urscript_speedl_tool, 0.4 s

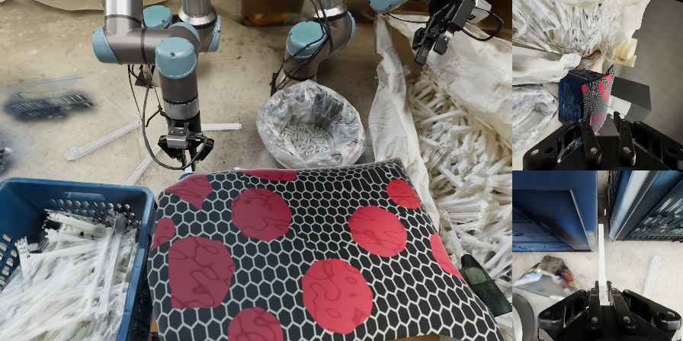R -132 721 480, -1 98 -18, -100 0 5, 18. L 379 419 569, -38 36 -85, 17 -88 -45, 49. Camera 842, 5 84 54, 100 -6 0

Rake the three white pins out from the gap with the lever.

speedl(in_tool([-0.041, -0.001, 0.002, 0.00, 0.01, 0.00]), a=5) # right
rq_move(255) # right
speedl(in_tool([0.000, 0.000, 0.000, 0.00, 0.00, 0.00]), a=5) # left
rq_move(114) # left
